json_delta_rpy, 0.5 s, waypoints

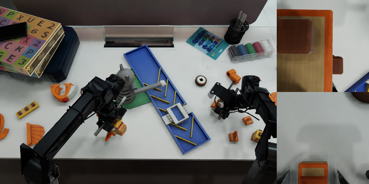R 424 -320 15, 29 39 -87, 80 -60 0, 53. L 300 102 126, -7 -11 -99, 82 -58 1, 31. Camera 5 1 938, 47 2 -88, 0 -100 -2

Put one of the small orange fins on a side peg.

{"right": {"position": {"x": 0.8, "y": -0.1, "z": -0.8}, "rotation": {"roll": -0.1, "pitch": -0.2, "yaw": -0.2}, "grip": 0.15}, "left": {"position": {"x": -0.1, "y": 0.2, "z": -0.1}, "rotation": {"roll": 0.1, "pitch": 0.0, "yaw": 0.0}, "grip": 0.00}}
